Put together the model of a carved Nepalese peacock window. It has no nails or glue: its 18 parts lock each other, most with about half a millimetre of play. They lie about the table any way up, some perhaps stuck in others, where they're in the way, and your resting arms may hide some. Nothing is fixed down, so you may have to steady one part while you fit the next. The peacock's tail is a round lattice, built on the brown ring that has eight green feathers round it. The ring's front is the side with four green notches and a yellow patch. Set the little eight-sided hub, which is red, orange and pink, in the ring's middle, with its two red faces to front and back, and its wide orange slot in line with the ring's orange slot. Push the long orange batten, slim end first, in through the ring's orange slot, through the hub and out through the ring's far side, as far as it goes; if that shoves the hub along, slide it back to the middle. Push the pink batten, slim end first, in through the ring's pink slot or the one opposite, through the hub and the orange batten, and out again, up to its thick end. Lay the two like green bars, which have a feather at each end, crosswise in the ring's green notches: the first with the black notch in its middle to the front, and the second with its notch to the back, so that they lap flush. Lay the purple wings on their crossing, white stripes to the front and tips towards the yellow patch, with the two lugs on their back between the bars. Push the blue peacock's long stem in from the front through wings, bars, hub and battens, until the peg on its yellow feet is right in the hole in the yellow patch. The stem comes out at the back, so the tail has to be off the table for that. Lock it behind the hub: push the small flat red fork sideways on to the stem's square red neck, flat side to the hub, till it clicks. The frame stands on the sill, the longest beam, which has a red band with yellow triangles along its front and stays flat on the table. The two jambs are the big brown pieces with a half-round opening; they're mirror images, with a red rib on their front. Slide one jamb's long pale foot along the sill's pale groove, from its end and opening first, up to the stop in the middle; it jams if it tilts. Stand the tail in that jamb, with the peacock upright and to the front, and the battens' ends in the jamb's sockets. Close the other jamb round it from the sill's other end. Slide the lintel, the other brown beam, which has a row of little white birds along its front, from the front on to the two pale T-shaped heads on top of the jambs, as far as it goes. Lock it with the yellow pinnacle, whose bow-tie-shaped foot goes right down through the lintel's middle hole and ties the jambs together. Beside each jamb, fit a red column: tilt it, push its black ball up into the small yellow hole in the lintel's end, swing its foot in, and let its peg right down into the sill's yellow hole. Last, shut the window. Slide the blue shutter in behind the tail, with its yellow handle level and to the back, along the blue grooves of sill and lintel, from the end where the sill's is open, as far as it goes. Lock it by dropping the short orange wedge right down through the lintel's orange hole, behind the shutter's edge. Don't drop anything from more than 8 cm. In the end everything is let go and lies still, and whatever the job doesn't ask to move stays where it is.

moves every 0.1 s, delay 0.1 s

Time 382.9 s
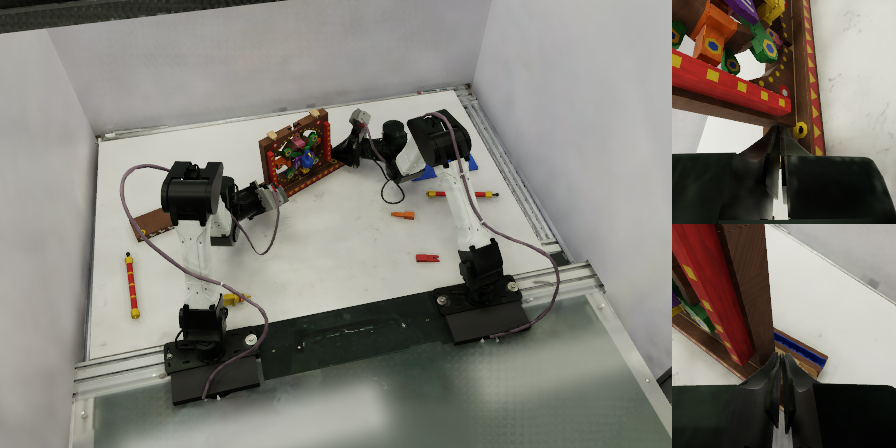C551 R494775532404504528528501596000 L455775499559526576545568442000

L503498509501497501500
L504497510
L504498509
L502498508
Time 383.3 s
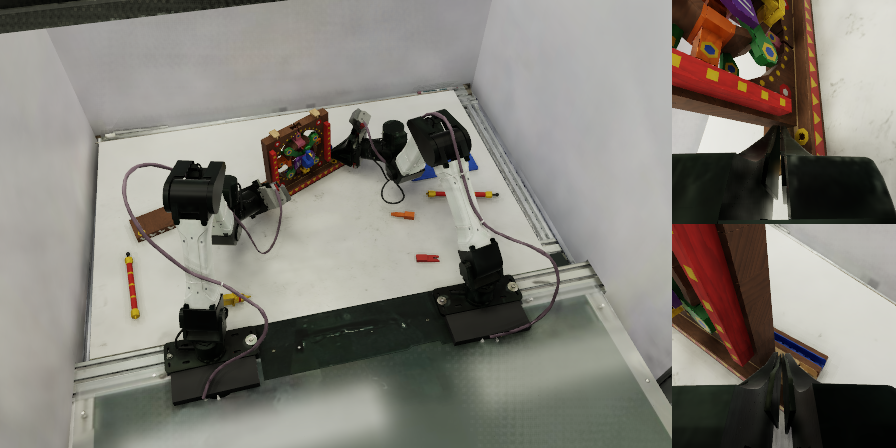C551 R494775532404504528528501596000 L456775500559526577545569443000

L500498506
L500497506
L500497506
L500497505
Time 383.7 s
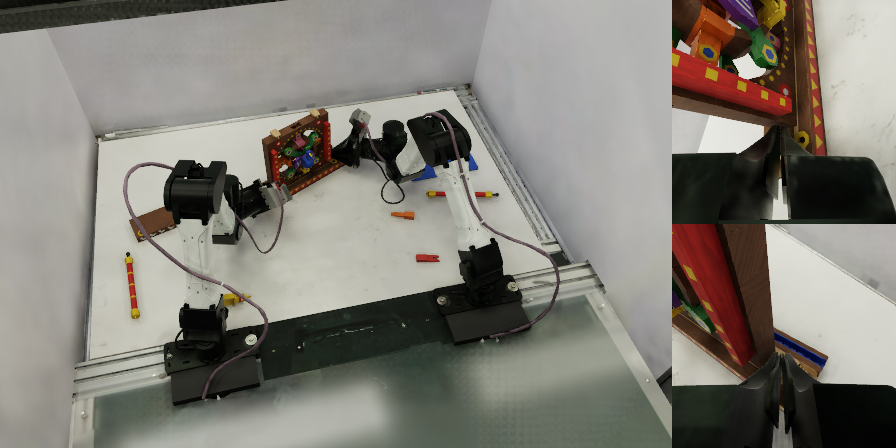C551 R494775532404504528528501596000 L456776500558526577545569443000

L501497505
L501497504
L502496503
L502496503
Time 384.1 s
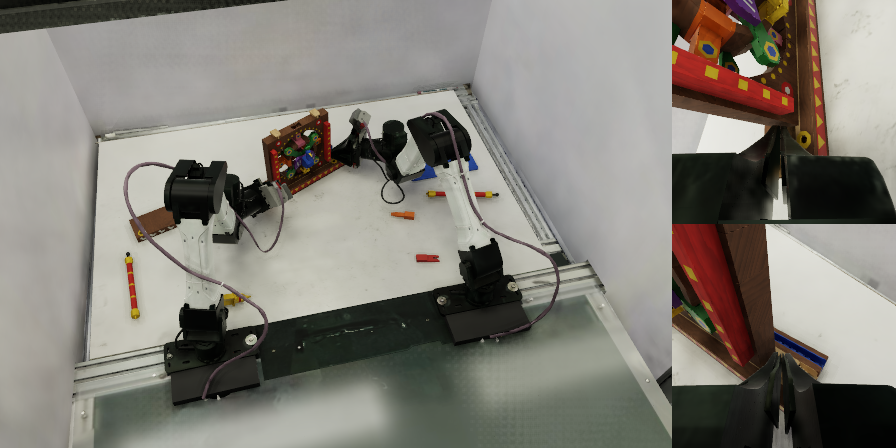C551 R494775532404504528528501596000 L456776501556527578546568443000

L502496502
L502496502
L502496502
L502496502
L502496502
L502496502
R507497501 L498497497501501500500
R514494502499500500500 L494498492500500500500
R528485499499501500500 L490492481
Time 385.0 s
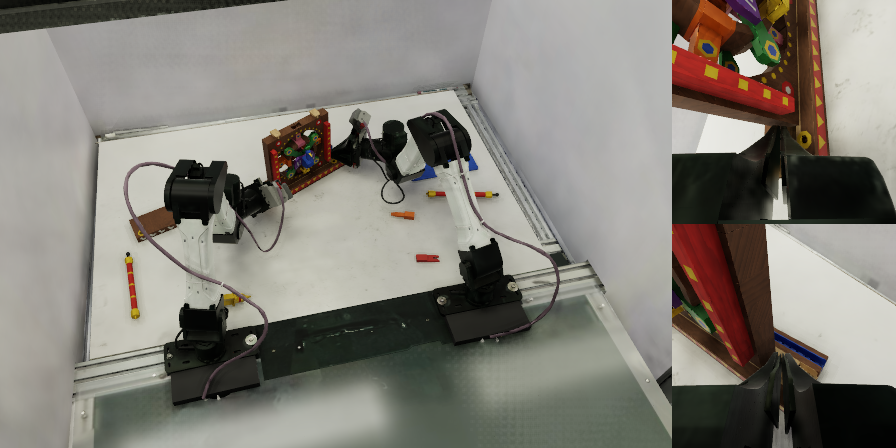C551 R494775532404504528528501596000 L456776501556527578546568443000

R541477497498503500500 L487485471
R561473501498512498540 L478478453499500501500
R573469508500520497540 L470475442497499502500
R582479512499527495540 L458486449491498504540
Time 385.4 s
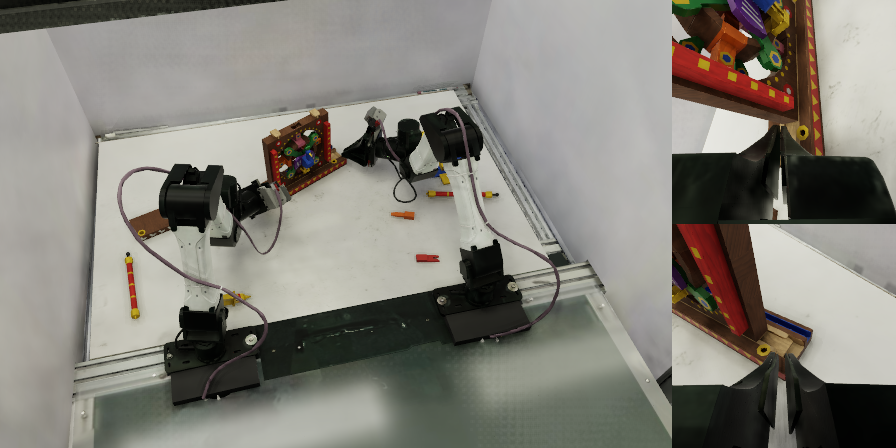C551 R507772532406507534534504594022 L455770495558525578546569444000

R587492515498533493513 L453501458484498506540
R580503512496533492509 L453517471477499506540
R573508508496531492500 L455528477471500505540
R555505504497524493500 L458525483470502503540
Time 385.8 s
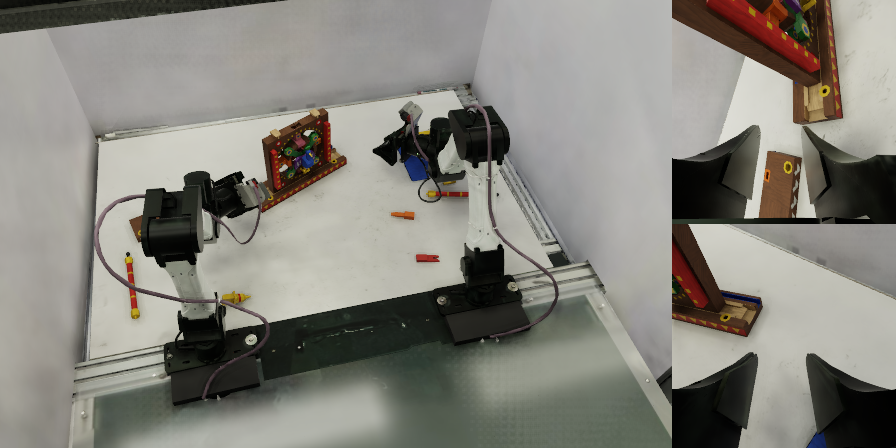C551 R532769535420512559560504580049 L441761488553530579545569443048

R543501502499519494500 L459521483470503500531
R527498502500512496500 L460519479469504497508
R516497501501507497500 L462521475467504494500
R510497501501504498500 L463524471466505490500
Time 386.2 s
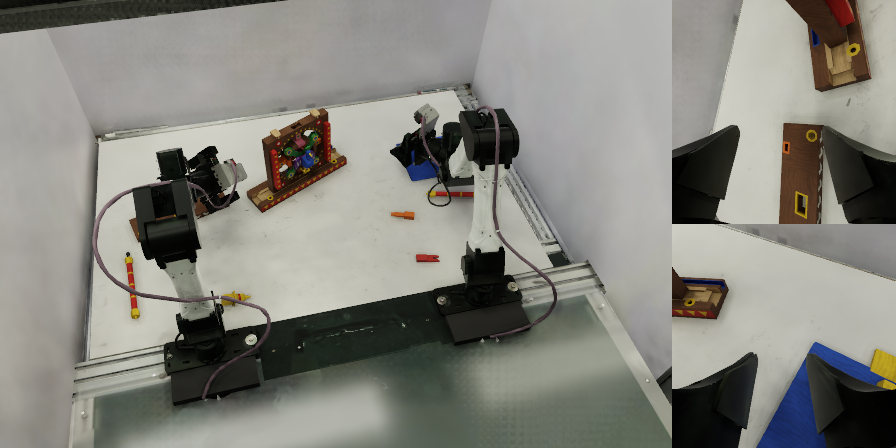C551 R543770535431517571572503569049 L427758493551546573543560432085

R507497500501503499500 L465522467466505486500
R507497500500503499500 L465520465468505481500
R507497500500503499500 L466519463469505477500
R506496500 L467526464471504472500
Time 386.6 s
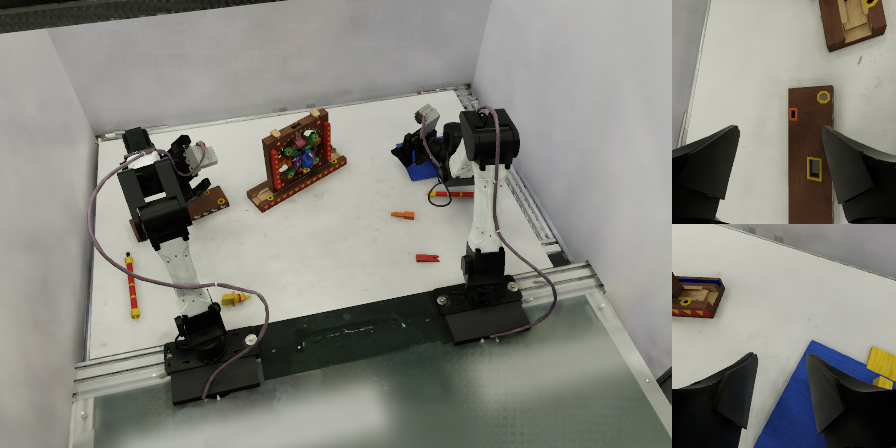C551 R544771535433518572573502568049 L411759494555558560545541420085

R504496501 L469532466473504468500
R502499500 L486541469477503469500
L503543472482503472500
R500502499 L520532475487502478500
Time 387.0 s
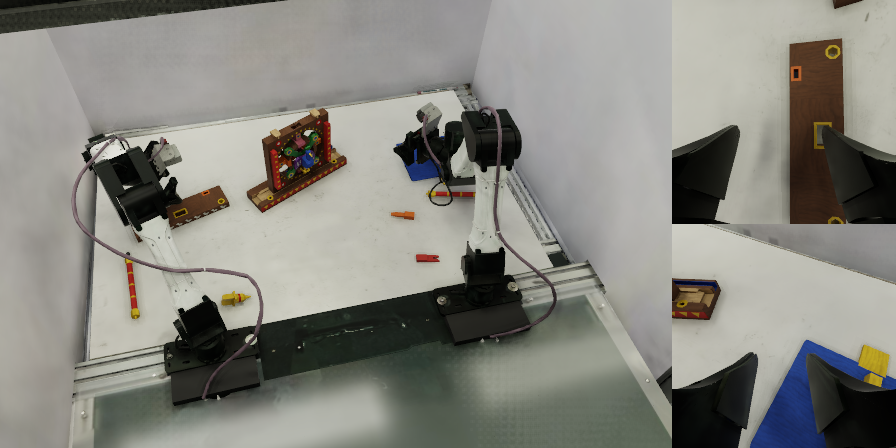C551 R545769536434518573574501567049 L396770494566558548549516414085

L524518483493501484500
L519504487496500488500
L516499488497500490500
L513500485496499490500
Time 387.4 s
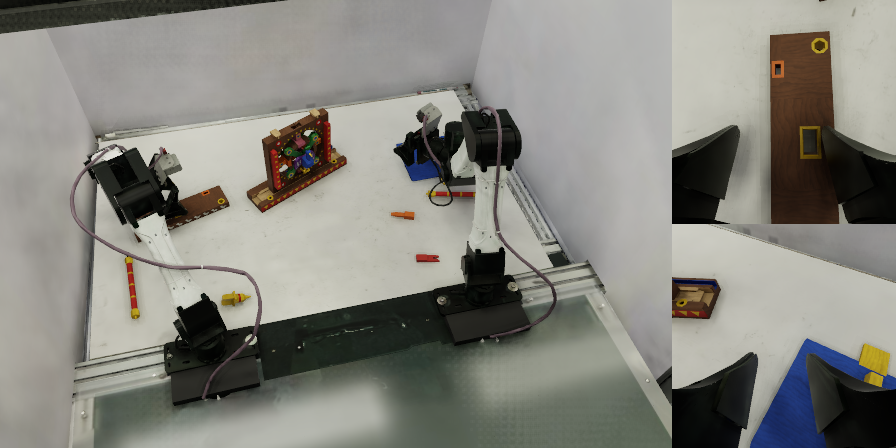C551 R545769535434518573574501567049 L399777492572555543547507412085

L510500484496498490500
L510501484496498490500
L510501484496498490500
L509501485496499492500
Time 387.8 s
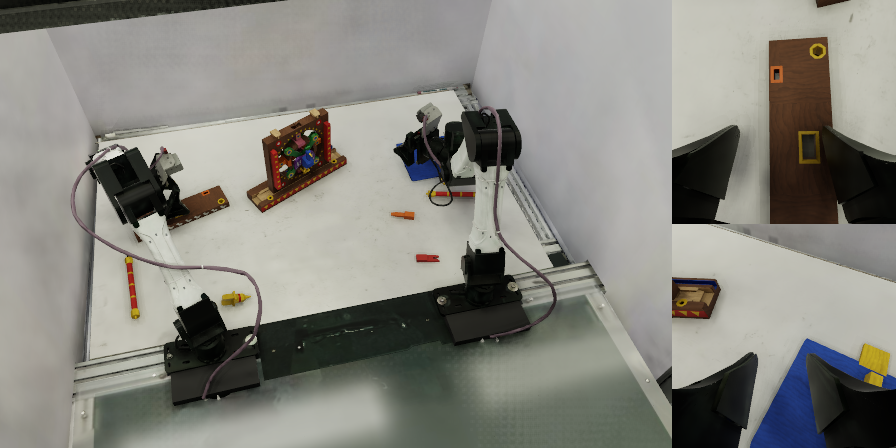C551 R545769535434518573574501567049 L400777492573553543547506412085

L507500487496499494500
L503498491497499496500
L500498494
L497498497
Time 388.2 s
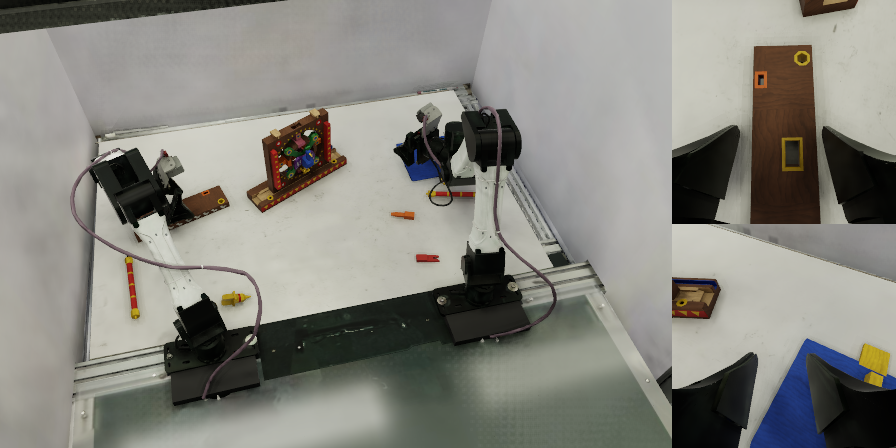C551 R545769535434518573574501567049 L403777489576550542548500412085

L497499499
L498499500
hold
hold
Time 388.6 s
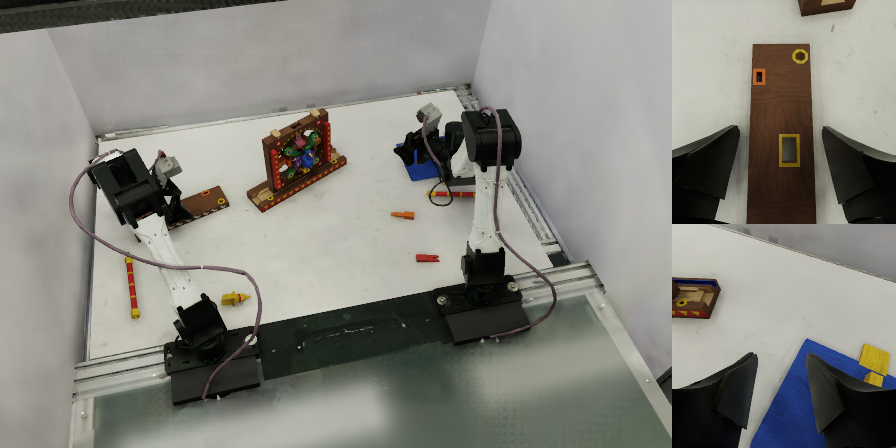C551 R545769535434518573574501567049 L402777488576549542549499413085

L502504502
L504508503
L505510504
L505511506
L505510508
L506510508
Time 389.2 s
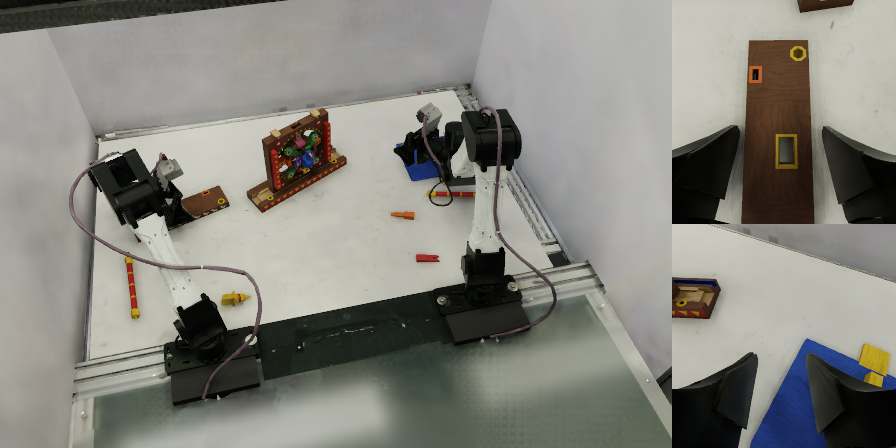C551 R545769535434518573574501567049 L403779488576549542549499413085

L508511508
L508511508
L506508508
L504506507
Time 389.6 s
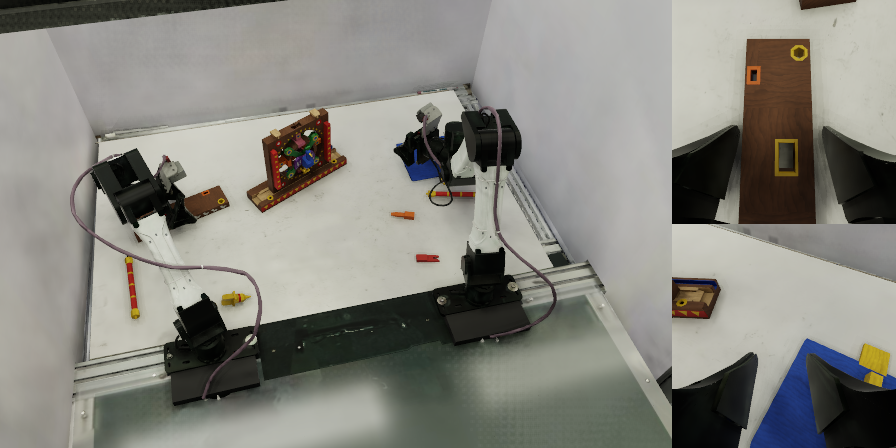C551 R545769535434518573574501567049 L404781488576549542549499413085

L503505506
L503504505
L504504505
L504505505
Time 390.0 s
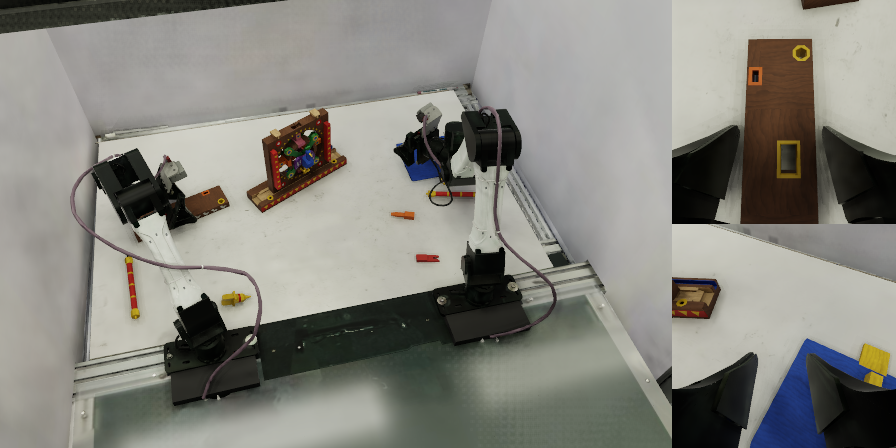C551 R545769535434518573574501567049 L404781489576549543549500413085

L504504504
L503504502
L501504500
L500503499
